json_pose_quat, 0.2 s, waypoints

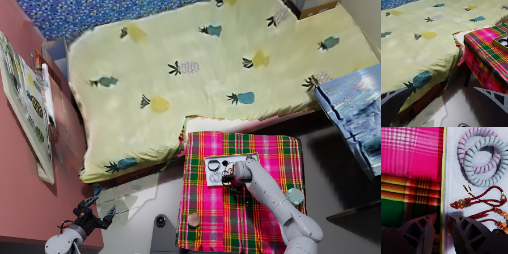R 412 -141 19, -1 13 -99, 99 12 0, 19. L 255 416 251, 75 -29 -59, -38 -93 -2, 79. Camera 74 46 1357, 44 3 -90, 4 -100 -1
{"right": {"position": [0.412, -0.141, 0.019], "rotation": [0.049, -0.663, -0.746, -0.046], "gripper": 0.019}, "left": {"position": [0.255, 0.416, 0.251], "rotation": [0.078, 0.873, -0.177, 0.447], "gripper": 0.079}}

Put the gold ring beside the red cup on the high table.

{"right": {"position": [0.411, -0.141, 0.018], "rotation": [0.048, -0.661, -0.748, -0.045], "gripper": 0.020}}
